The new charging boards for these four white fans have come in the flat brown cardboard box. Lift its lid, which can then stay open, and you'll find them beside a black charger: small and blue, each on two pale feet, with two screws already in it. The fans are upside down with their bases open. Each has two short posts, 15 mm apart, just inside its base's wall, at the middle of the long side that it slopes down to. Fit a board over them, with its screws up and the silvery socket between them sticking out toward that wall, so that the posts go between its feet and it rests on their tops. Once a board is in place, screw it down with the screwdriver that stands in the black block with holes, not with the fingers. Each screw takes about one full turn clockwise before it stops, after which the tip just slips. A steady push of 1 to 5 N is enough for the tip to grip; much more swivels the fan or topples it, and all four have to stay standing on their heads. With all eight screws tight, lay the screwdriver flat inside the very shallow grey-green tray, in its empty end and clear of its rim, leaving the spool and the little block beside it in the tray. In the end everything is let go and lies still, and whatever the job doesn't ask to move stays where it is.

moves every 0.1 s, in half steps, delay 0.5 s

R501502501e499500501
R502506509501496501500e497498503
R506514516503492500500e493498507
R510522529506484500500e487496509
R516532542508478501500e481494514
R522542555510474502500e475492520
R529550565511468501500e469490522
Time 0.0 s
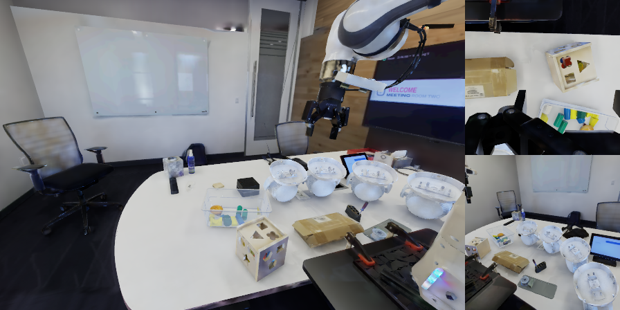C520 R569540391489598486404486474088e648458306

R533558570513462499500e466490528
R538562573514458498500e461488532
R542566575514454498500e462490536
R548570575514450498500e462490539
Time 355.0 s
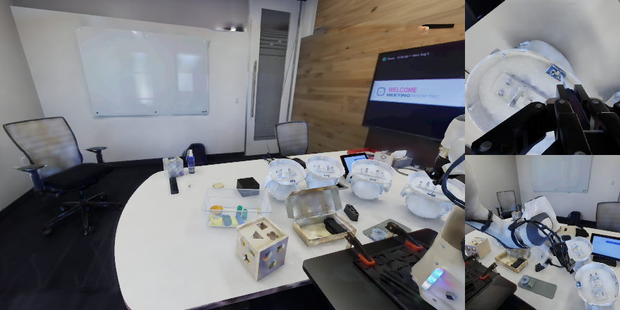C520 R743603446530592526407522530014e704484332

hold
hold
hold
hold
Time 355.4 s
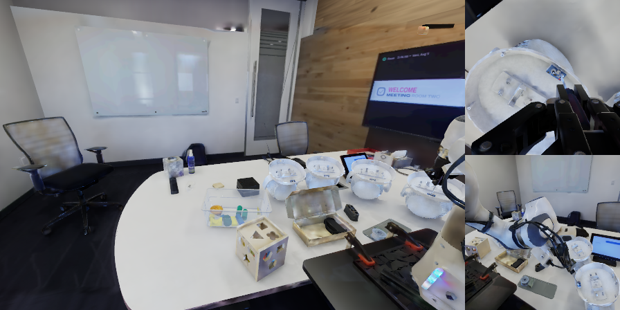C520 R744604447530591527407522530014e704485332

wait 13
R500504500
R501510501
R503514503
R503512503
R502510506
R501506507
R501506507
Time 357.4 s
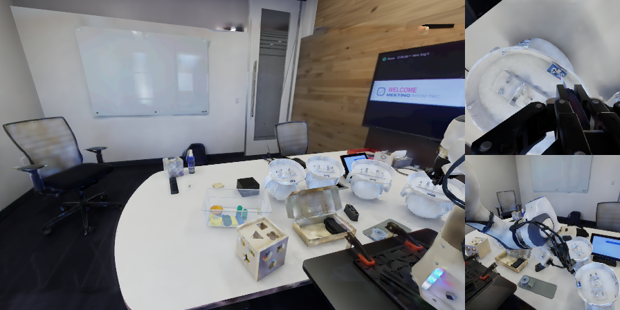C520 R744604447531591527407522530014e704485332

R499506508
R499506508
R499504508
R500504506
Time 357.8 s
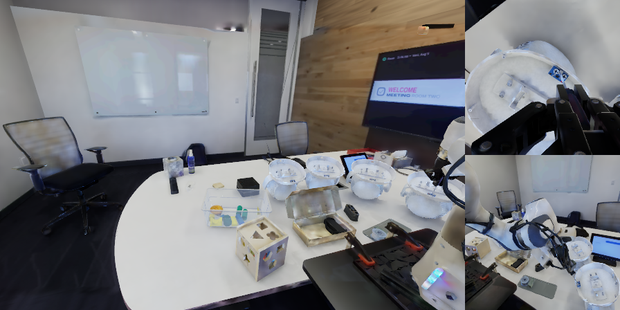C520 R744605446531591526407523530014e704485333

R500504503
hold
hold
hold
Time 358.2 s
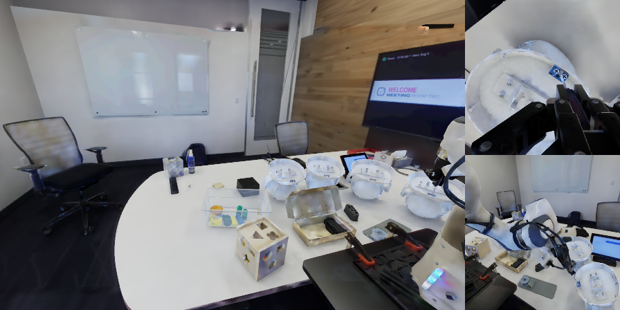C520 R744605447531591526407523530014e705485333

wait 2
R497504500
R497504500
R497504500
R497504500
R491480492
R481458485
R482462489496494498490
R484472491493486495490
R489488491489482494490
R491496492488480492490
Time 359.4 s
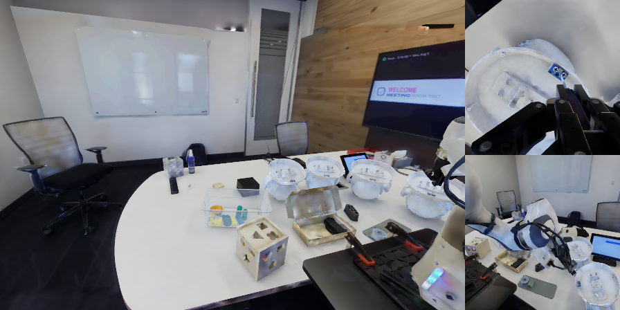C520 R745605447531591527407523530014e705486333

R493496495489482494490
R493494495477444483490
R496494496465406472490
R498494494454378463490
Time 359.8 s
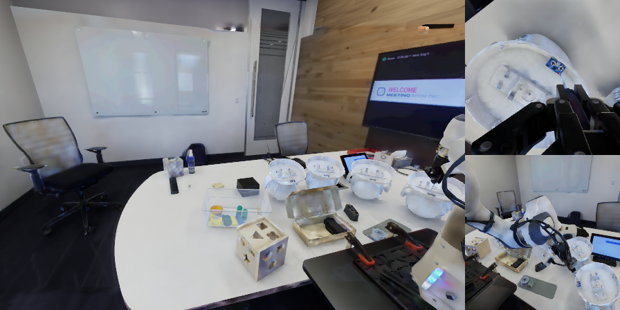C520 R744603448531591528407523528014e705486332

R498492494453368462490
R497490497464400471490
R499488499462396469490
R497488500460386466490
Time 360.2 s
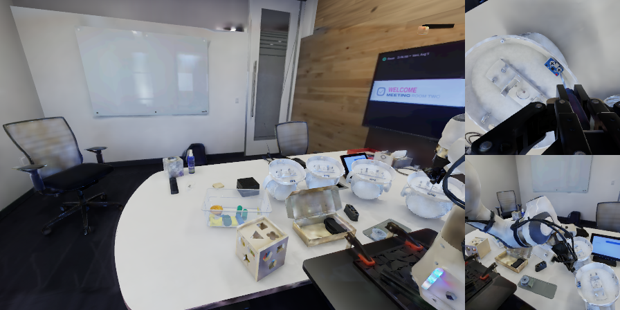C520 R743603448531591527405529510014e705486333

R497486500454370460490
R496486501451362460490
R497486503451362460490
R497486503465398470490
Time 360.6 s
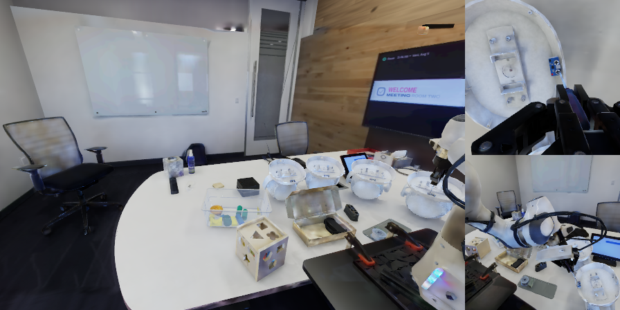C520 R743604448531591527423540451014e705486333

R497486503465396470490
R499486501461386468490
R499486501456370462490
R497486500451362460490
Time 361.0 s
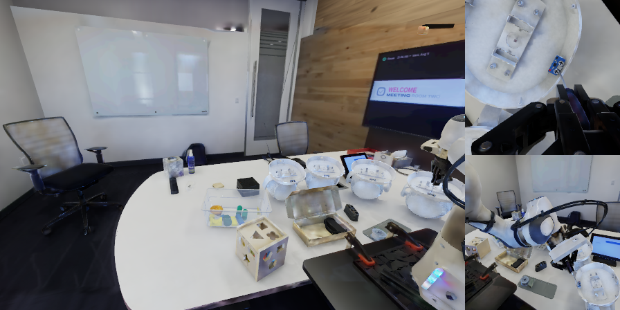C520 R743604447531591526476534409014e705486333

R496486501450356459490
R496486501450354459490
R496486501450354459490
R497486500465394470490
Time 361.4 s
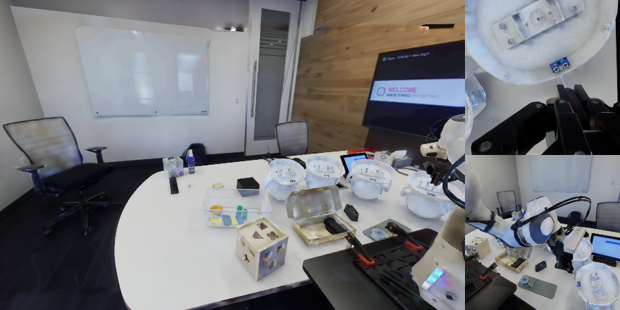C520 R743604448531591526534515407014e705486333

R497486500478436482490
R497486500489468491490
R497486500496484496490
R499486499497490497490
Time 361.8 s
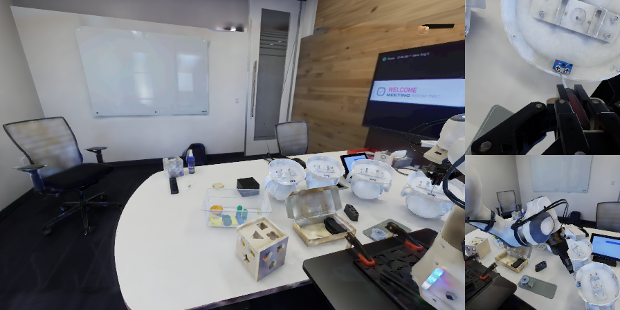C520 R743604448531591526586484451014e705486333

R499486499499494499490
R499486499
R497488497
R498492494
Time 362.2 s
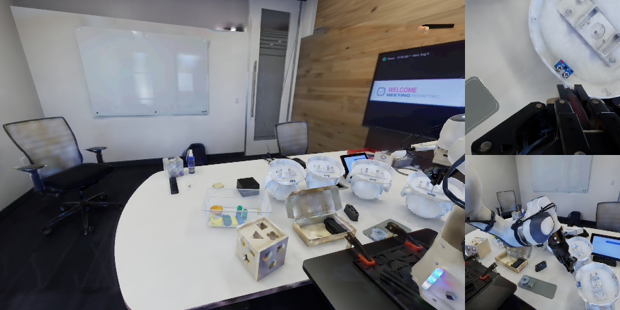C520 R743604448531591526595472485014e705486333

R496498493
R495500494
R493502495
R495502497
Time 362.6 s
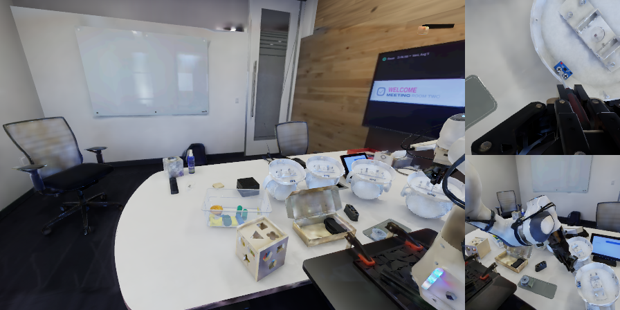C520 R743602449531591526595471488014e705486332

R496500498
hold
hold
hold
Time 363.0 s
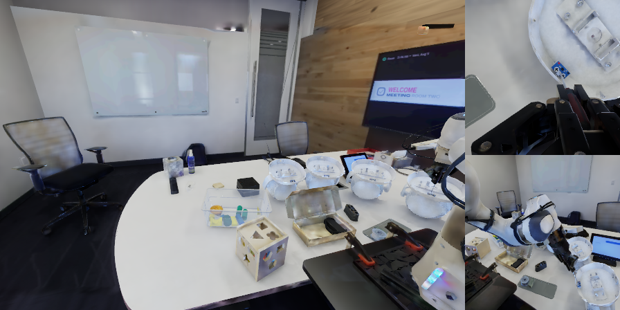C520 R743602448531591527595471488014e705486332

hold
R504502502e498498507
R507510507e499500517
R508514512e500500524
